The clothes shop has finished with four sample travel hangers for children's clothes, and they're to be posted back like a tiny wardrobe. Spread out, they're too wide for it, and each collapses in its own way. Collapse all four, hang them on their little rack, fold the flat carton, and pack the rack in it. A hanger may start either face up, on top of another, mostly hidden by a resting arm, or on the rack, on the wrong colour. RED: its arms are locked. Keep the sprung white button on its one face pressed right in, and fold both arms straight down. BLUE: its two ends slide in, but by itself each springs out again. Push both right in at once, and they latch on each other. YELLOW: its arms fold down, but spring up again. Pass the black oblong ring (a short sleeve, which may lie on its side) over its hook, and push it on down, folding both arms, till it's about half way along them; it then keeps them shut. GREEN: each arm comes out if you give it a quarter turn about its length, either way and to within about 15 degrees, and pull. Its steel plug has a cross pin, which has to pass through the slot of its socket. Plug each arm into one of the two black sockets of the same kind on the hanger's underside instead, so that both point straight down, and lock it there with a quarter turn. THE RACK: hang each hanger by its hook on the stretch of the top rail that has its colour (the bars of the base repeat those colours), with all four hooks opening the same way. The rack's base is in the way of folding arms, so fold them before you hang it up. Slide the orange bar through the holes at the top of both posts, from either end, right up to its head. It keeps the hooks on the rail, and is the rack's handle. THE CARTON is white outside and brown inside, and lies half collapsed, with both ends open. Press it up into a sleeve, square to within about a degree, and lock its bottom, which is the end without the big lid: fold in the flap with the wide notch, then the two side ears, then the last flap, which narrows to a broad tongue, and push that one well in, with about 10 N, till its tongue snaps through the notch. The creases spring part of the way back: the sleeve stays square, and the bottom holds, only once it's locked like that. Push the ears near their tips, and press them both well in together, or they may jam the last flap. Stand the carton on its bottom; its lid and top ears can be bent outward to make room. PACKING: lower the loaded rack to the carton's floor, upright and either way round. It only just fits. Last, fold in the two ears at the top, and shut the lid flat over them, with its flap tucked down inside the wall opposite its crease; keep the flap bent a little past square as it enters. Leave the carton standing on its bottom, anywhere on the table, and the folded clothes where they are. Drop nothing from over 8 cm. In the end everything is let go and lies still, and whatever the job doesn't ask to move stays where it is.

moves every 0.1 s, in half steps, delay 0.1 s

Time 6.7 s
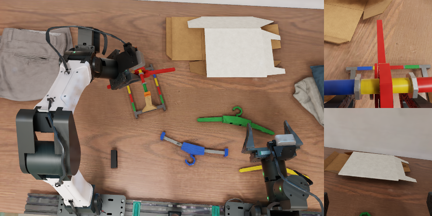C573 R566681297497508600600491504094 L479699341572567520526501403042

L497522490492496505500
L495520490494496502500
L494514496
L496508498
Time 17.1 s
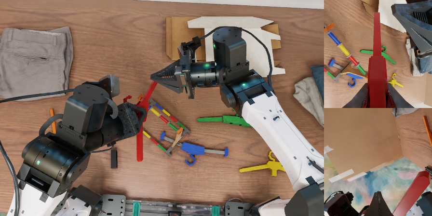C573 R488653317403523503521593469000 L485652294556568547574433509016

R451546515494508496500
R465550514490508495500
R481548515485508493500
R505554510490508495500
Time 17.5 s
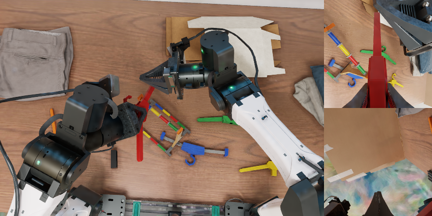C573 R482655317402522503520593471000 L485652294556568547574433509016

R520564501492508495500
R533570486492506495500
R536556475496506496500
R538536465 L502492498
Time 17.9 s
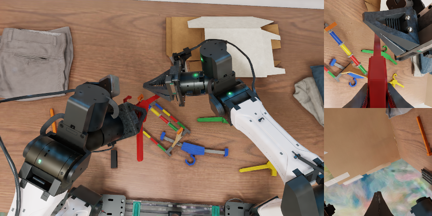C573 R484664315403524503522591465000 L485653295555569546574434510016

R535528457 L502492498
R531522450 L500492498
R526518446 L500494500
R518510441 L500494498
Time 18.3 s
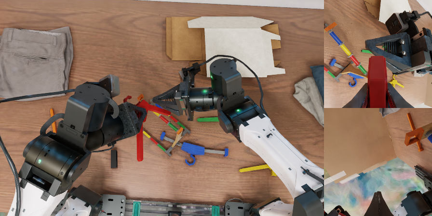C573 R490669306403525504522591465000 L485653295555569547574434510016

R512504439 L502494498
R507500455 L500494498
R500500468 L500494500
R492504470 L498496502
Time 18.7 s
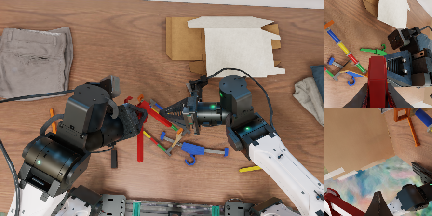C573 R494669299403524507521592468000 L485653294557568546573433509016

R490504469494496500500 L498498504
R488504471494494500500 L496498506
R488504473492492503500 L497498508
R499496488492490503500 L495498508
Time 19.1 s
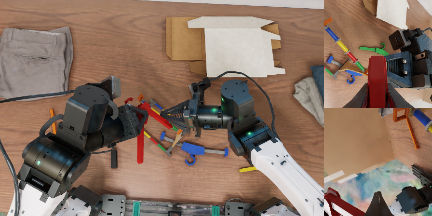C573 R494669298404525511520593468000 L486653293558568545573432509016

R508490503492490503500 L496498506
R508488503494490502500 L496498506
R527460512500490504500 L498498504
R551442518502492504500
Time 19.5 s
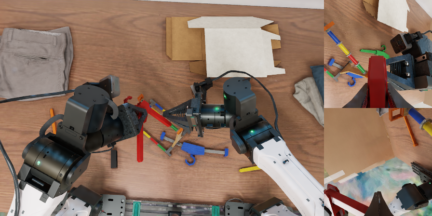C573 R496669298404526508522591464000 L485653294556568547574433509016

R539444517508492505500 L504500496
R517452513517492507500 L506502494
R500470504512494505500 L506502494
R500480506508498503500 L504502494
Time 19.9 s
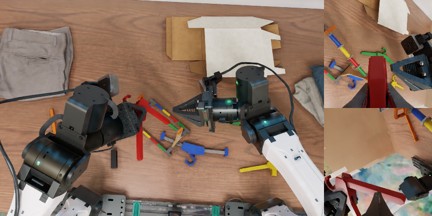C573 R502664299403526505522590463000 L484652295555568548574434509016

R501482508506500504500 L504500494
R501484510506500504500 L504500494
R501484510506500502500 L504500496
R501490508 L502502496
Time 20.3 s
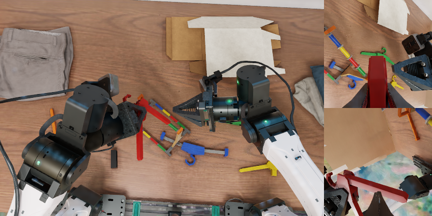C573 R502662300403524504521591465000 L485652295555568548574434509016

R500496504 L502502496
R500506502 L502502496
R500506500
R500506500
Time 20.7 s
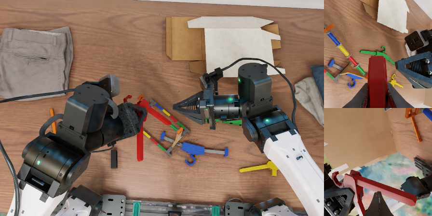C573 R502661300403524505521592467000 L485652295556568547574433509016

R500506500
R500504502
R500504502
hold
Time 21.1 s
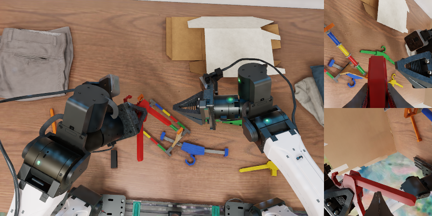C573 R502661300403524504521592467000 L485652294556568547574433509016

hold
hold
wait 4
R480478473
R460454447502502500500
